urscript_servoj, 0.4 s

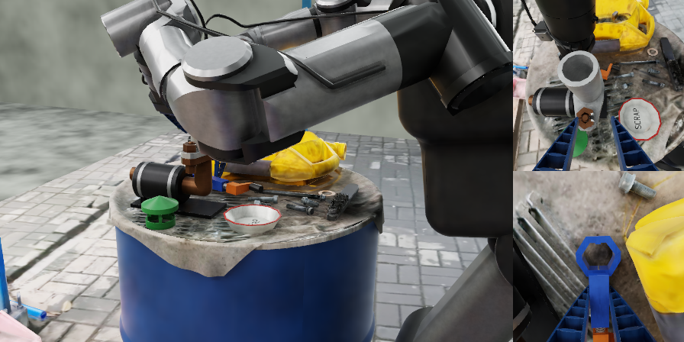R joints -96 -27 99 -38 72 -68 137, 523 -107 22, 9 0 -100, -26 -97 -3, 22. L joints -59 54 -29 -93 -83 -75 -47, 450 68 181, 16 -67 -72, -99 -13 -9, 41. Camera -121 973 430, 42 -86 -29, -90 -44 0
servoj([-1.6756, -0.4669, 1.7261, -0.6682, 1.2585, -1.1854, 2.3936]) # right
rq_move(200) # right
servoj([-1.0296, 0.9388, -0.4986, -1.6230, -1.4524, -1.3024, -0.8201]) # left
rq_move(152) # left

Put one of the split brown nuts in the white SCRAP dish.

servoj([-1.6551, -0.4218, 1.7360, -0.6034, 1.2708, -1.1737, 2.3784]) # right
rq_move(255) # right
servoj([-1.1619, 0.9366, -0.6206, -1.4772, -1.4069, -1.3246, -0.8763]) # left
rq_move(149) # left
